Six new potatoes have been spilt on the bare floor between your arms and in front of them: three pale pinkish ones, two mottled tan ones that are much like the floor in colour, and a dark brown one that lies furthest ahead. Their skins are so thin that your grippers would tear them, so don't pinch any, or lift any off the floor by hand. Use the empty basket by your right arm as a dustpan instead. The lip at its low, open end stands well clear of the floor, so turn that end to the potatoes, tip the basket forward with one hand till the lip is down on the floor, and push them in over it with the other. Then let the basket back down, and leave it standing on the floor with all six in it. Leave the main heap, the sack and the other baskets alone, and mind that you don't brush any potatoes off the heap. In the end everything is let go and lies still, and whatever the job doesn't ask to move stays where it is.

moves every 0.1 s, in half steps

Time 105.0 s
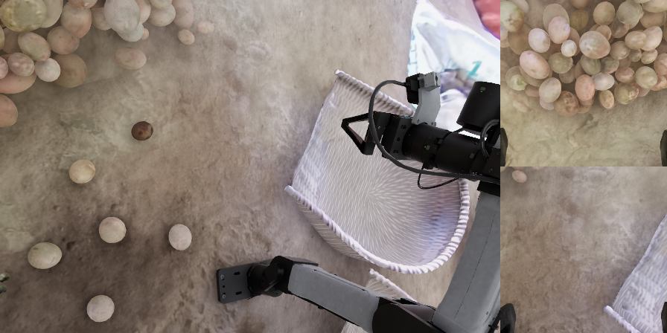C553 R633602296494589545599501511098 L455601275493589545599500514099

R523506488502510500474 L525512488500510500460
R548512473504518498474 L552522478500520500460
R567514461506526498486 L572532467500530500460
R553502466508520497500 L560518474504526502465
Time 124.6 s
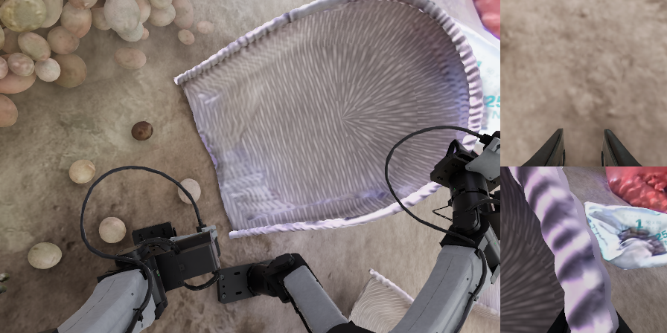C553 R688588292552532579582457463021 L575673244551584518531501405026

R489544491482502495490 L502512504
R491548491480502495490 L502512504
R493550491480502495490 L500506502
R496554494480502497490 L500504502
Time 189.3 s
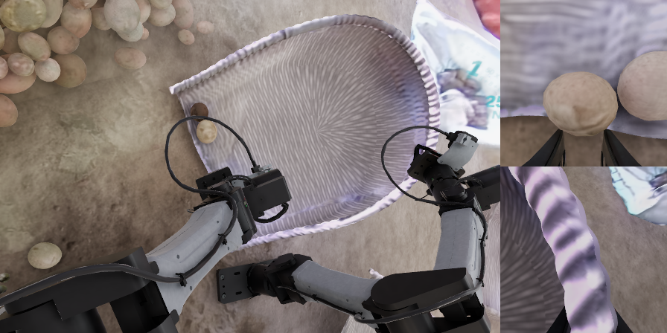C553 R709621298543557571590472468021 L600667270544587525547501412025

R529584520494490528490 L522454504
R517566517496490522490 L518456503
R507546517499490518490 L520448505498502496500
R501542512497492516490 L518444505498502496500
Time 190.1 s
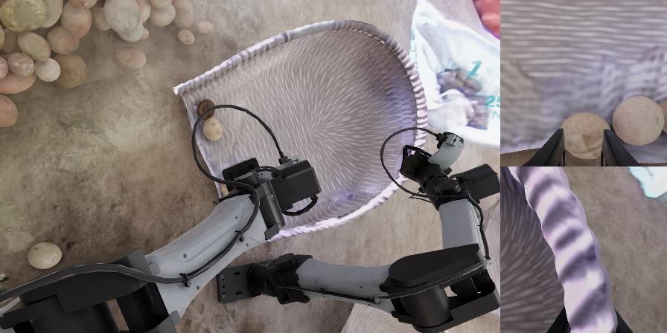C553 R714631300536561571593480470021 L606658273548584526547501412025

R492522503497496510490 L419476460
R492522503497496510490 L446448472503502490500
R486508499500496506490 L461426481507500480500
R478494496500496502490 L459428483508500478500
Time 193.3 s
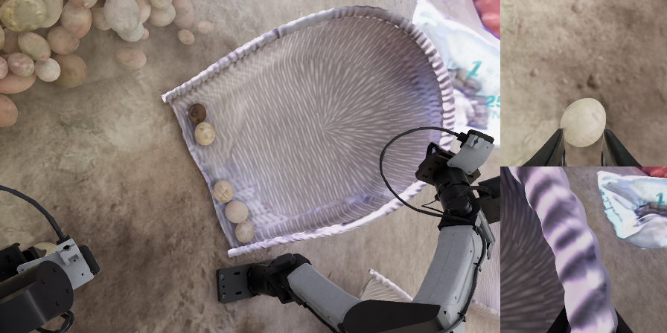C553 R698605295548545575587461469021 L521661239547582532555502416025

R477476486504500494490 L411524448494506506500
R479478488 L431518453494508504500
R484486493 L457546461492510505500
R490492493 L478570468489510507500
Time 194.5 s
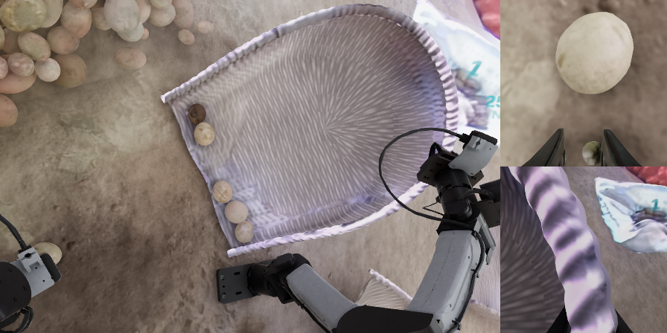C553 R696602294548543576586459469021 L513676235542586528554501416025

R492496493 L530498508505504488500
R492496493 L528496508505504488500
R492496493 L522496506503504490500
R492496493 L516494503503502490500
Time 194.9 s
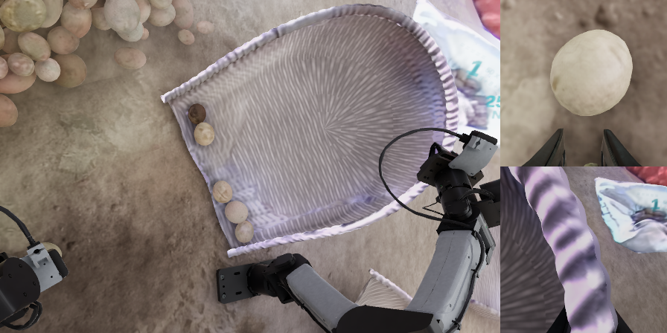C553 R696602294548543576586459469021 L515677236543585529553501415025

R492496493 L512492501503502490500
R492496493 L508492499503502492500
R492496493 L506496496502502494500
R492496493 L506496496500502494500
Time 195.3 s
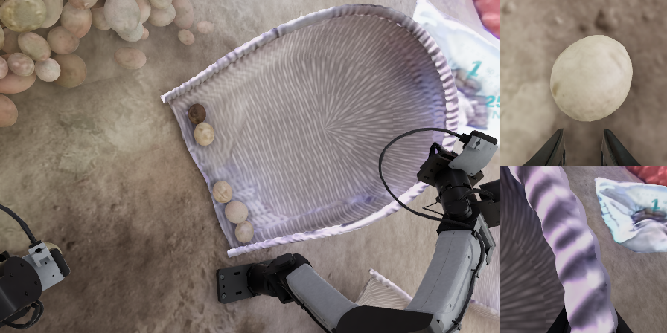C553 R696602294548543576586459469021 L516677236544585529553501415025

R492496493 L504496496500502494500
R492496493 L502498496
R492496493 L502498496
R492496493 L500502496
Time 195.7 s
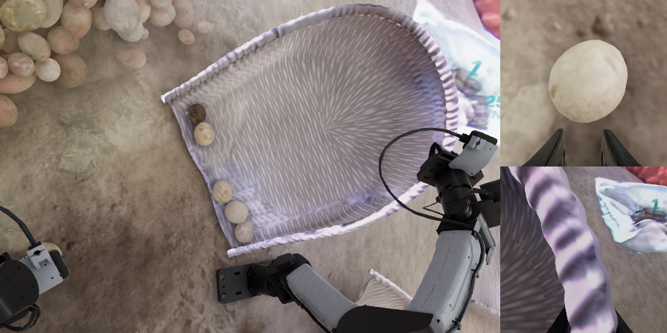C553 R696602294548543576586459469021 L516676236546583530553501415025

R492496493
R492496493
R492496493
R492496493
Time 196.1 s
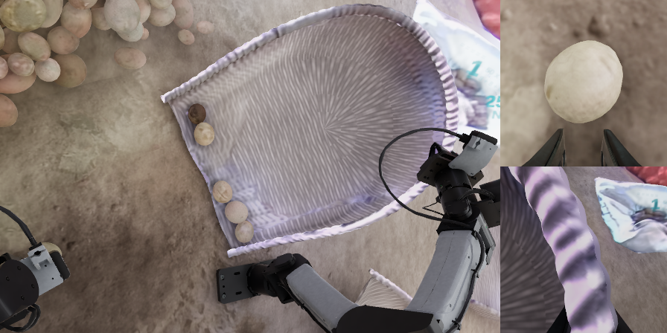C553 R696602294548543576586459469021 L516676236547583529552500415025

R492496493
R492496493 L514500507502504500500
R492496493 L527500516502506500500
R492496493 L542500527502506498500
R492496493 L500500500500500500500
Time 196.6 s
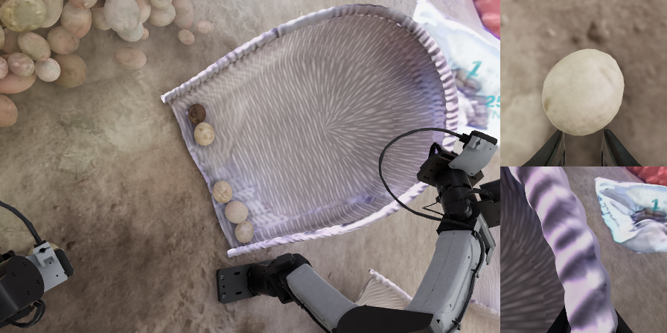C553 R696602294548543576586459469021 L518677237547584528552500414025

R492496493 L500500500
R492496493 L487504491
R492496493 L490506493
R492496493 L492508495496500506500
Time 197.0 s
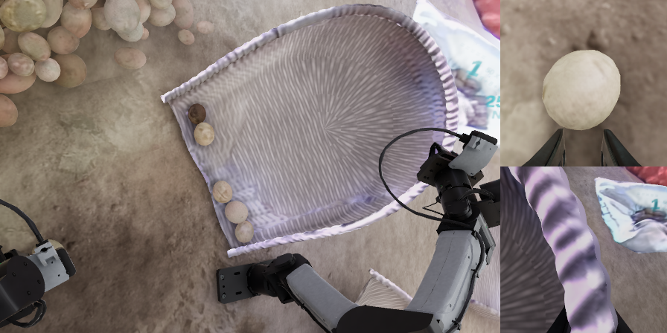C553 R696602294548543576586459469021 L519677237548583529551500414025

R492496493 L492506495
R492496493 L492504495
R492496493 L494502496
R492496493 L496502498
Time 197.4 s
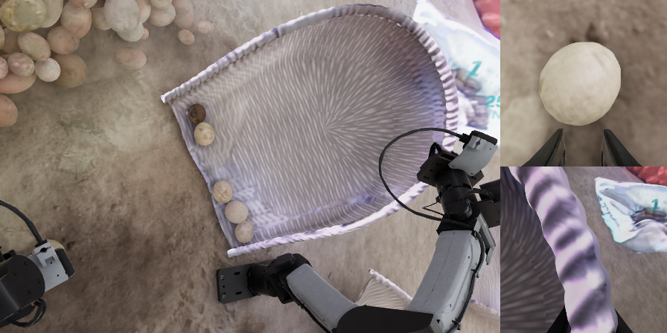C553 R696602294548543576586459469021 L518677237547584528551500414025

R492496493 L496504498
R492496493 L508498507500500502500
R492496493 L519492515502502500500
R492496493 L536492527
R492496493 L550492534506502494500
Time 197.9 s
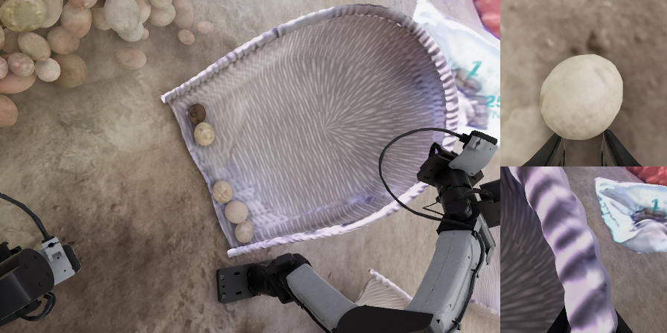C553 R696602294548543576586459469021 L520677238545585526551499414025

R492496493 L561492538507502490500
R492496493 L500500500500500500500
R492496493 L500500500
R492496493 L481500487
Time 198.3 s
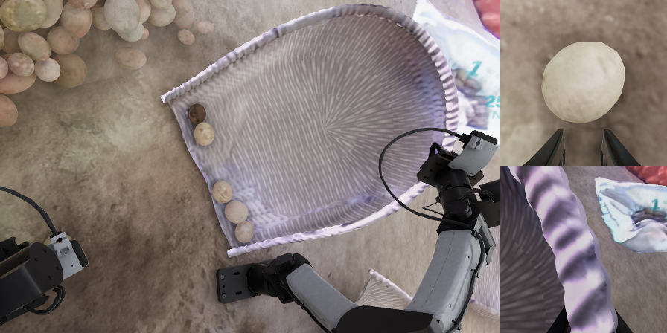C553 R696602294548543576586459469021 L521677239545585527551500414025

R492496493 L489504491
R492496493 L494506496
R492496493 L498504498
R492496493
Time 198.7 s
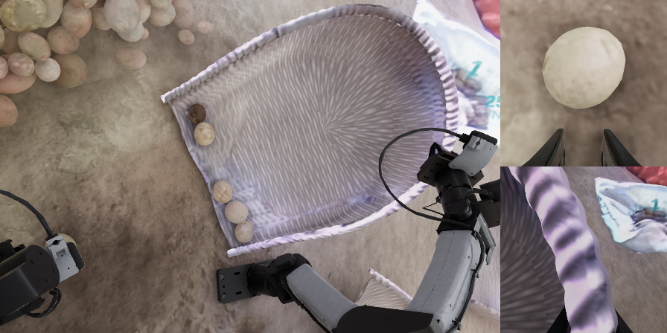C553 R696602294548543576586459469021 L520677238544586526551500414025

R492496493
R492496493
R492496493
R492496493
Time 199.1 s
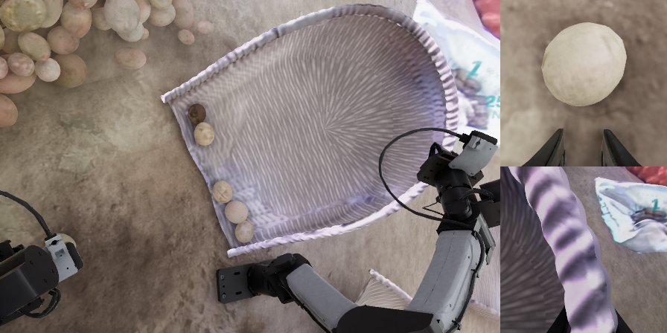C553 R696602294548543576586459469021 L520677238544586526551499414025

R492496493 L506496504
R492496493 L512492507504500498500
R492496493 L517490511
R492496493 L523490516
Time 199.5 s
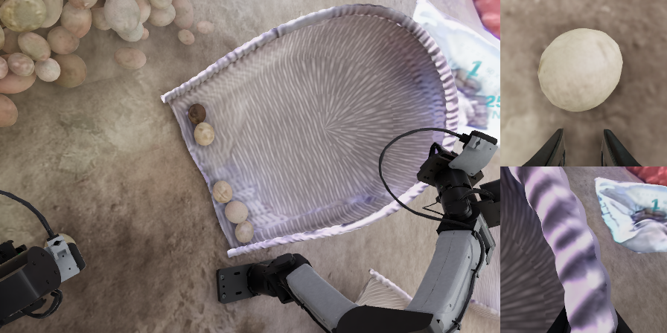C553 R696602294548543576586459469021 L521677238545586526551499414025

R492496493 L527490520
R492496493 L533488522504500496500
R492496493 L533490522
R492496493 L532490524504500496500
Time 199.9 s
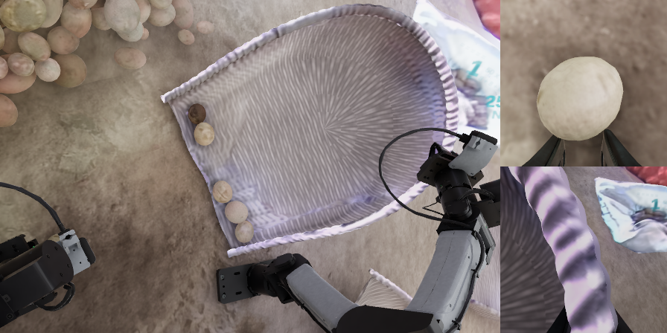C553 R696602294548543576586459469021 L525677240545585526551499414025

R492496493 L532490524
R492496493 L533490522
R492496493 L535492522504500496500
R492496493 L537492523504500496500
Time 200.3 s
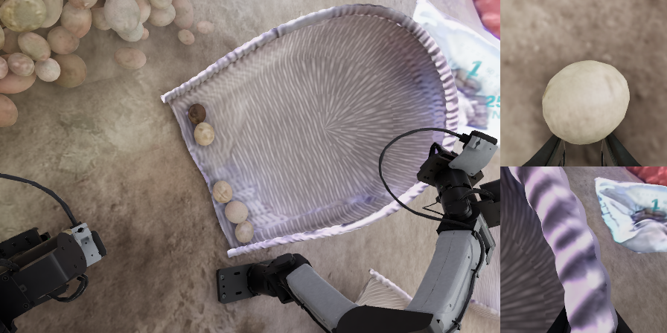C553 R696602294548543576586459469021 L528677243546585526551499414025

R492496493 L538492525504498496500
R492496493 L540492527504498496500
R492496493 L540494527504498496500
R492496493 L540494527504500494500
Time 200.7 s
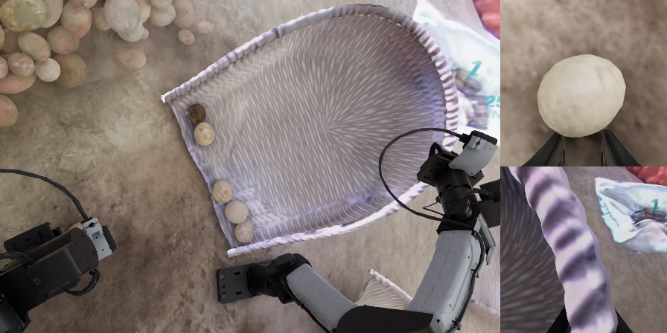C553 R696602294548543576586459469021 L532677245546584527551499414025

R492496493 L500500500500500500500
R492496493 L500500500
R492496493 L483502489
R492496493 L492502493
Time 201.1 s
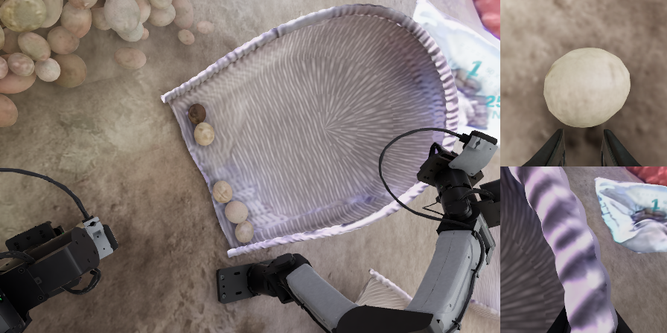C553 R696602294549543576586459469021 L532677245547584527551499414025

R492496493 L496502498
R492496493 L496500498
R492496493 L491488491507500490500
R492496493 L485474487513498481500
R492496493 L489472489520498471500
